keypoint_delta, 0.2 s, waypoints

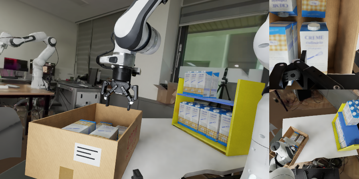R -53 125 572, -2 100 4, 98 2 -22, 87. Camera 359, 1 7 100, 99 -12 0

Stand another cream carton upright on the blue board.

R471523491495502468507497486
